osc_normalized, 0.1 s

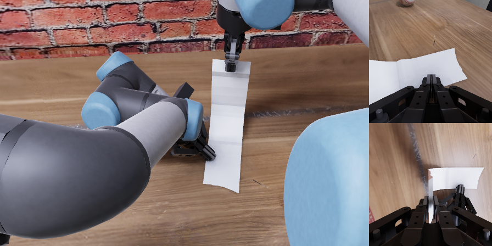R 725 -113 215, 4 -1 -100, -97 25 -4, 8. L 637 -58 22, -42 -67 -61, -84 54 -1, 1. Camera 93 60 799, 63 -8 -77, -12 -99 0

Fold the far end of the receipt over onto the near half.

[0.040, -0.009, -0.017, 0.001, 0.016, 0.000, 1.00, -0.001, -0.002, 0.000, 0.000, 0.000, 0.000, 1.00]
